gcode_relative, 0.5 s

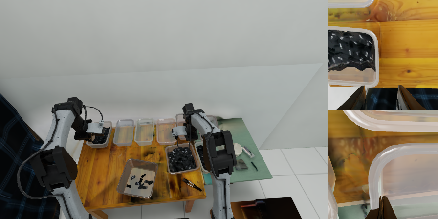R 453 -196 50, 16 2 -99, 99 5 16, 2. L 413 326 160, 10 -6 -99, -99 -1 -10, 32. Camera -88 -58 887, 68 0 -74, -4 -100 -3

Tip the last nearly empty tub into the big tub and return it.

T1 G91 G1 X0.3 Y-0.2 Z0.3 A-0.1 B-0.1 C0.0 S0.0
